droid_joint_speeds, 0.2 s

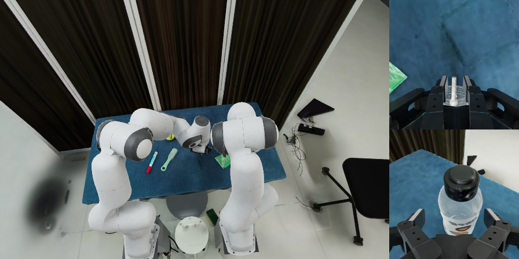R joints 28 20 -36 -141 -128 152 123, 501 -394 67, 54 -57 -62, -73 -68 -1, 85. L joints -2 27 -37 -129 29 147 91, 402 -95 48, -1 0 -100, 28 96 0, 24. Camera -192 -34 1235, 54 -2 -84, -7 -100 -2

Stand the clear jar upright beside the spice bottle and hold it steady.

[0.13, -0.51, 0.02, -0.27, 0.53, 0.01, -0.77, 0.01, 0.22, -0.24, -0.11, 0.00, -0.24, -0.45, 0.33, 0.72]
